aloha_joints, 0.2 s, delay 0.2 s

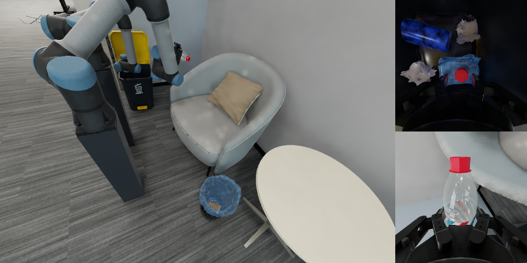R joints -149 -32 106 -233 -75 92, 525 287 780, 65 68 -35, -33 -16 -93, 62. L joints -121 -1 90 -178 -91 64, 160 771 290, 0 -2 -100, -9 -100 2, 53. Camera 161 -823 1242, 33 59 -74, 92 -38 11
[-2.108, -0.022, 1.570, -3.107, -1.587, 1.120, 0.62, -2.607, -0.567, 1.859, -4.072, -1.316, 1.605, 0.74]

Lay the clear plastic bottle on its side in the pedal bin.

[-2.047, -0.388, 1.752, -2.710, -1.798, 1.355, 0.62, -2.607, -0.567, 1.859, -4.072, -1.316, 1.605, 0.27]
